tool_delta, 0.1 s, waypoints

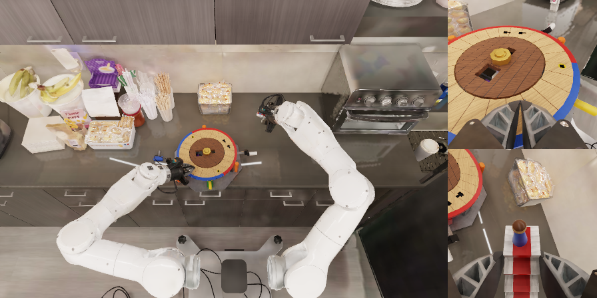R 170 952 748, -27 74 61, 32 -53 79, 32. L -146 1126 578, 62 62 49, 62 1 -79, 0. Camera 1234, 0 86 51, 100 1 0

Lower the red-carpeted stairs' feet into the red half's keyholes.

R513487511501501510468 L499500500500500500500
